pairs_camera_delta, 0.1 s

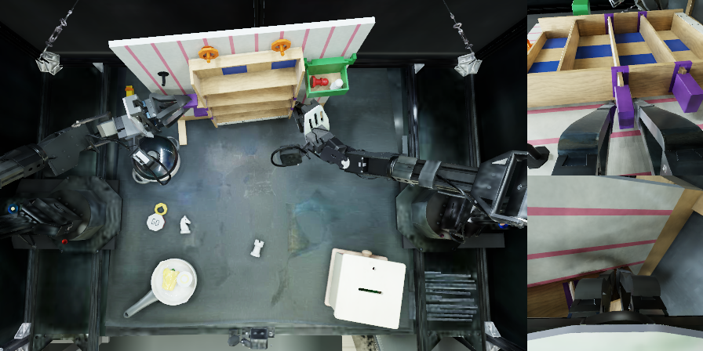R 79 -170 771, -53 -66 54, 25 49 84, 0. L -161 -155 655, 95 -29 11, -7 13 99, 13. Camera 855, 1 -11 -99

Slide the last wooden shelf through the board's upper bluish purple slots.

R: position x=+4 y=+3 z=+15 rotation rx=-0.9 ry=+1.9 rz=+0.3 | L: position x=+10 y=-3 z=+0 rotation rx=+0.5 ry=+0.1 rz=+1.0 grip=-13
